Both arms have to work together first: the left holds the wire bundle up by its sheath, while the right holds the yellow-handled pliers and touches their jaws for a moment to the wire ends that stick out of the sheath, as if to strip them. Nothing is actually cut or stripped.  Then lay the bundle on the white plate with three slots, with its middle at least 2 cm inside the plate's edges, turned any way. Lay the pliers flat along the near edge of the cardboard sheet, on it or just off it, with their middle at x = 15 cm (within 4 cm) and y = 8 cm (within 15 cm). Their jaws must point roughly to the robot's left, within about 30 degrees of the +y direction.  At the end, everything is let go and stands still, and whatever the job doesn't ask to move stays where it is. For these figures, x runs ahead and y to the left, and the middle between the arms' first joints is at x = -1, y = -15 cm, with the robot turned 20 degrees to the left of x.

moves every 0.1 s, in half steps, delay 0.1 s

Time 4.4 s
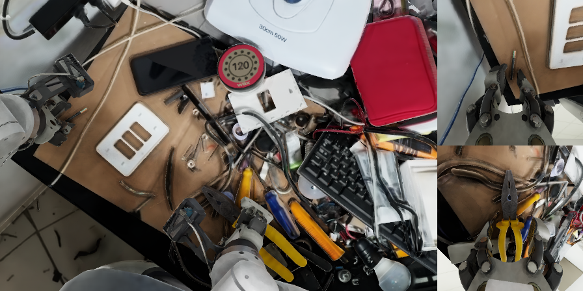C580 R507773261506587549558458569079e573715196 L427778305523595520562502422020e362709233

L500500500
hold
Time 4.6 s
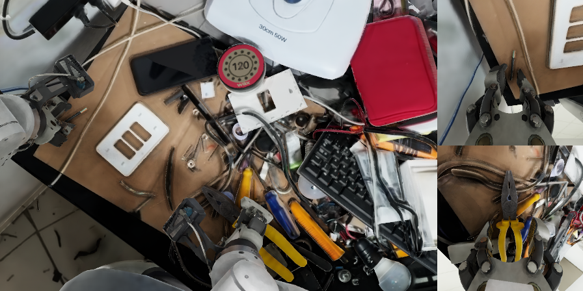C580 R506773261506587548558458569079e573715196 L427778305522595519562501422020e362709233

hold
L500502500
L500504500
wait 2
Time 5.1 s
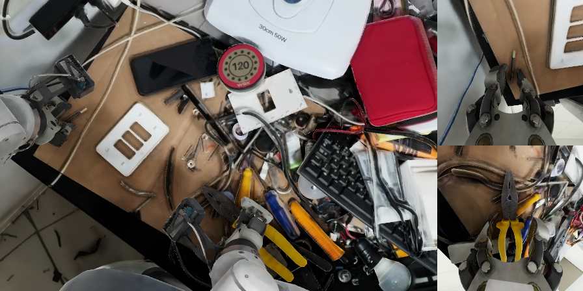C580 R506773261506587548558458570079e573715196 L427779305522596519562501421020e362709233

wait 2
L500502500502500496500
L500502500505500492500
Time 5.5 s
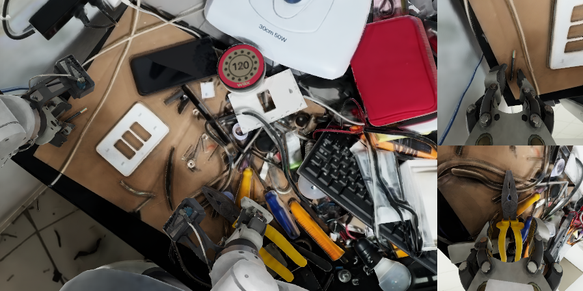C580 R506773261506587548558458570079e573715196 L427779305522596519562501422020e362709233

L496504498504500495500
L497504499504500495500
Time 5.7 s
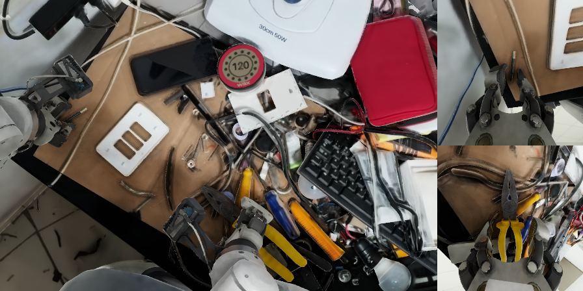C580 R506773261506587548558458570079e573715196 L427779305525594522562501422020e361708232

L499506498
L500500500
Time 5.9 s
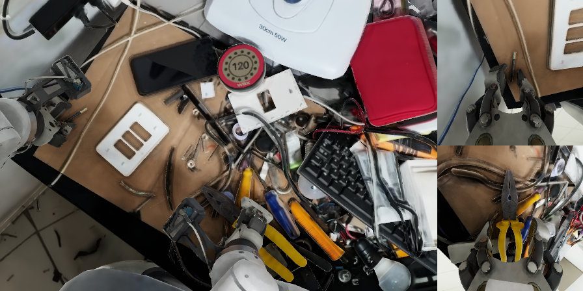C580 R506773261506587548558458570079e573715196 L427779306527594523562502422020e361708231

hold
hold
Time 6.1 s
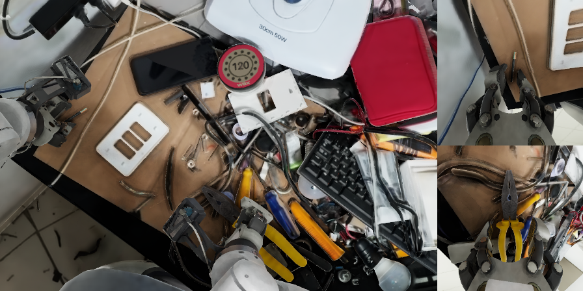C580 R506773261506587548558458570079e573715196 L427779306527594523562502422020e361708231

hold
L500502500
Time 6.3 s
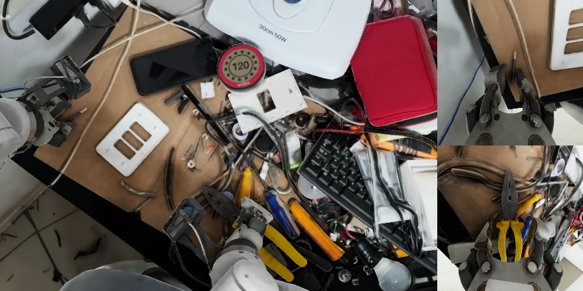C580 R506773261506587548558458570079e573715196 L427779306527594523562502422020e361708231

L500504500
L500504500
L499504498
L499504498
L499504498
L499504498
L499504498
L499504498
L499504498
R500500500500500500460 L499504498500500500481
R500500500500500500460 L499504498500500500481
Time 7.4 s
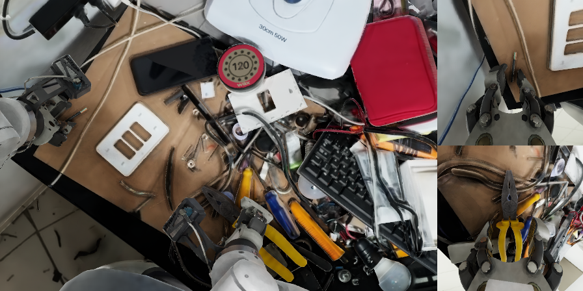C580 R506773261506587548558458570079e573715196 L427779306527594523562501422019e361708231

R500500500500500500460 L499504498500500500491
R498500501503500501460
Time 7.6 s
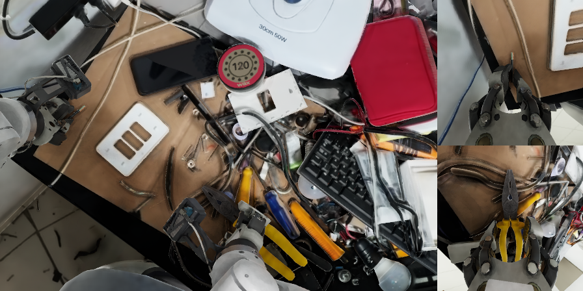C580 R507773261506588548558458570057e573715196 L427779306527593523562501422004e361708231

R498500501503500501460
R500500500500500500460
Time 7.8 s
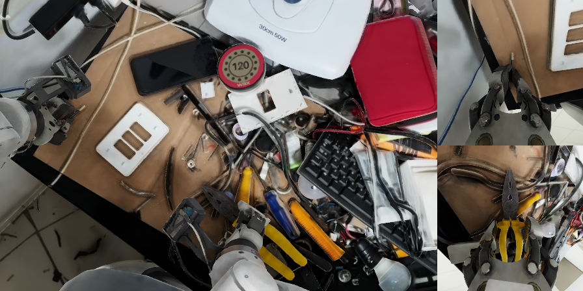C580 R506773261506587549558458569057e573715196 L427779306527593523562502422004e361708231

hold
hold
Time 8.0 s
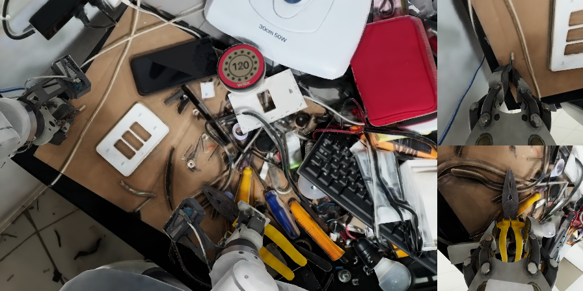C580 R506773261506587549558458569057e573715196 L427779306527593523562502422004e361708231

R500488500 L502486496502504499498
R500476500 L506470494503506498498
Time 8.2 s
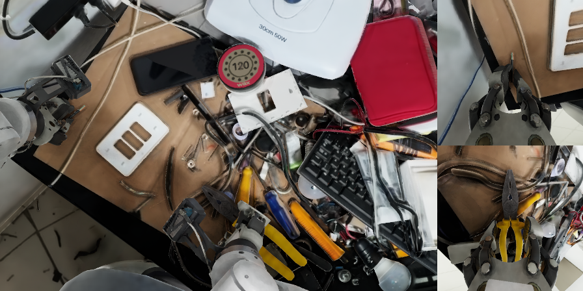C580 R506773261506587549558458569057e573715196 L427779306527593523562502422004e361708231

R503450510 L524446490513518495498
R509432516 L539432487522528490498
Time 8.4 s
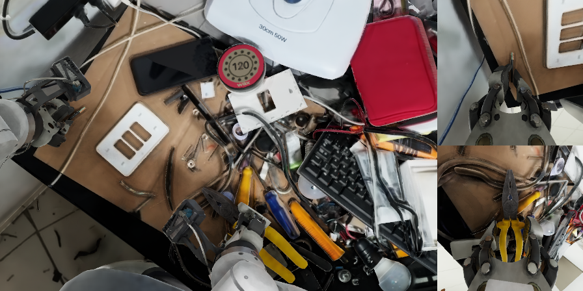C580 R507770260506588547558459570057e574714197 L428776305529593524559502419004e359707230

R510430524502494515490e540452504 L558430477526536485498
R508438525499488531490e557440483 L567432472529540485498
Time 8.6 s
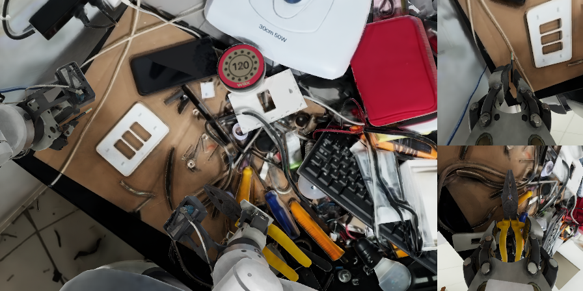C580 R507764261503588547558461571057e576711198 L433769303536589528550507414004e357704228

R520448530499488531490 L576436467529542485498
R522460529499488531490 L579440465529542485498
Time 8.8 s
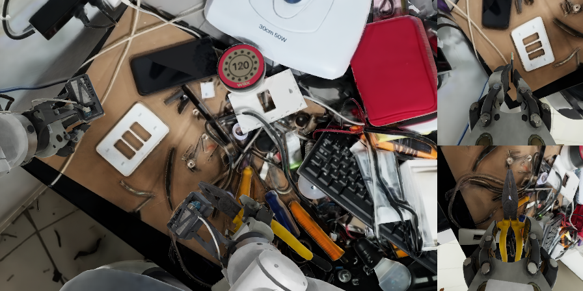C580 R506760262493589545558467574057e580707197 L438764301543585530541512409004e356702227

R517470525499488533490 L583446463528542484498
R519476524498490532490 L588452460528544484498
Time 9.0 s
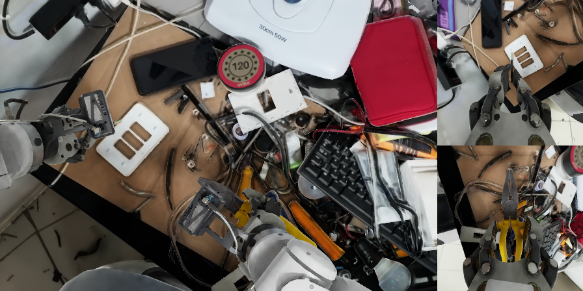C580 R507757265479588543557475578057e584703192 L446758298552579532527520406004e355700226

R516480523498490532490 L591458458528544484498
R513482522496488533490 L593458457529542483498e513518511
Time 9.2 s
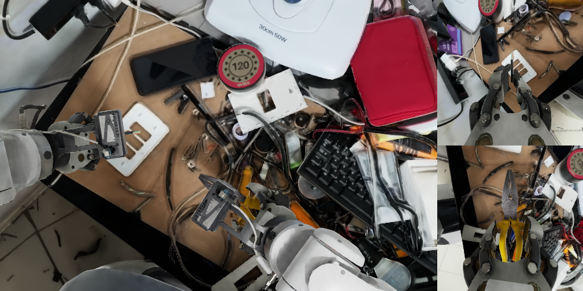C580 R507754267464584540556485582057e588700187 L457753293563571530511531405004e354700227

R509488520496490528490 L587466458526536485498e516522511
R507492519497492523490 L580472462521532488498
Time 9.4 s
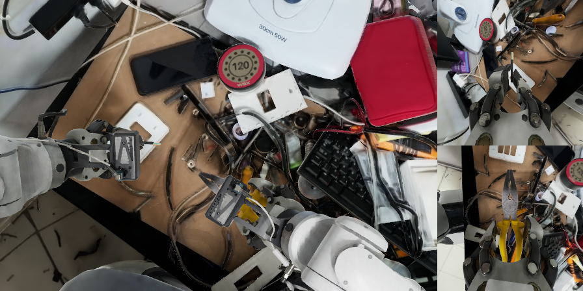C580 R508753268454581537553492584057e589699185 L464750290569566528501538407004e355701227

R500494516498494517490 L562482471516524491498
R498496513500498512490 L546488480511516491498
